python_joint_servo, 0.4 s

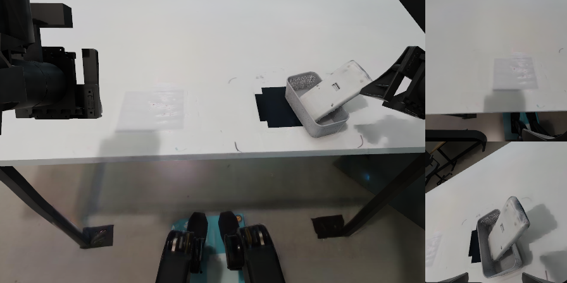R joints -24 94 78 -22 -38 9, 431 -321 163, 81 32 -49, 3 -86 -51, 73. L joints 0 76 85 -51 -1 1, 340 254 230, 74 1 -67, 1 -100 -1, 74. Camera -14 28 614, 60 -1 -80, -1 -100 1
right.servo_j([-0.412, 1.645, 1.353, -0.386, -0.670, 0.155])
right.gripper.move(0.073)
left.servo_j([0.005, 1.328, 1.482, -0.893, -0.011, 0.009])
left.gripper.move(0.074)

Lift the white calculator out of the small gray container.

right.servo_j([-0.479, 1.843, 1.324, -0.089, -0.914, 0.344])
